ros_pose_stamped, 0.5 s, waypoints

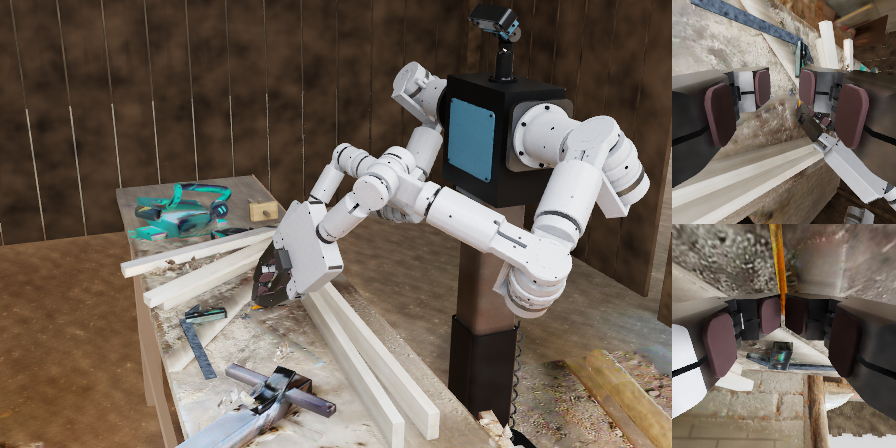R 616 -111 12, 55 6 -83, -12 99 0, 14. L 665 143 173, 28 -68 -68, 2 -71 71, 41. Camera 1034 1613 878, -32 -88 -34, -94 34 0
right_pose: {position: {x: 0.6163, y: -0.1107, z: 0.0121}, orientation: {x: -0.056, y: 0.955, z: 0.017, w: 0.290}}
right_gripper: {position: 0.0143}
left_pose: {position: {x: 0.6647, y: 0.1428, z: 0.1732}, orientation: {x: 0.915, y: 0.062, z: 0.127, w: 0.379}}
left_gripper: {position: 0.0407}

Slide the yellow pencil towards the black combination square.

right_pose: {position: {x: 0.6237, y: -0.0931, z: 0.0131}, orientation: {x: -0.048, y: 0.953, z: 0.014, w: 0.299}}
right_gripper: {position: 0.0139}
left_pose: {position: {x: 0.6646, y: 0.1428, z: 0.1731}, orientation: {x: 0.914, y: 0.061, z: 0.127, w: 0.379}}
left_gripper: {position: 0.0404}
